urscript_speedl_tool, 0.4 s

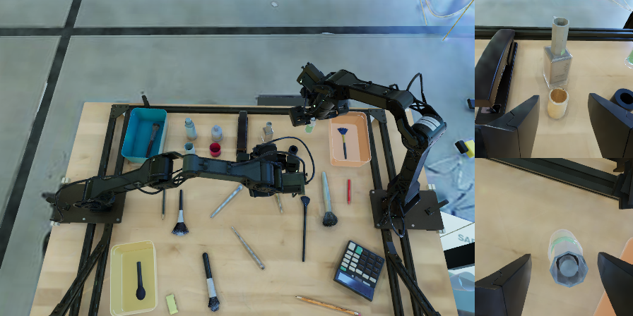R 256 966 581, -4 99 14, 96 0 26, 49. L 97 945 448, 11 55 83, 99 -6 -9, 36. Camera 1046, 0 91 41, 100 0 0

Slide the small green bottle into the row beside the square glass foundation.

speedl(in_tool([-0.002, -0.001, 0.038, 0.00, 0.00, 0.00]), a=5) # right
rq_move(94) # right
speedl(in_tool([0.000, 0.000, 0.000, 0.00, 0.00, 0.00]), a=5) # left
rq_move(139) # left
